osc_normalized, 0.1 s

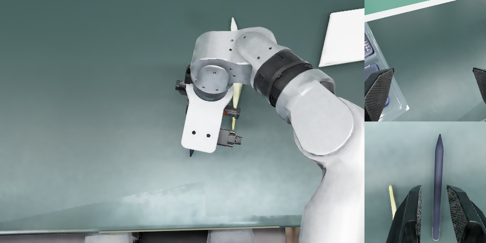R 244 -58 38, -32 4 -95, 21 98 -3, 24. L 164 280 180, 75 -30 -59, -36 -93 2, 82. Camera 150 -5 707, 14 -3 -99, -1 -100 3

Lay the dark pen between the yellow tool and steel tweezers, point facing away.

[0.002, 0.001, 0.002, 0.001, -0.006, -0.001, 0.42, 0.000, 0.000, 0.000, 0.000, 0.000, 0.000, -1.00]
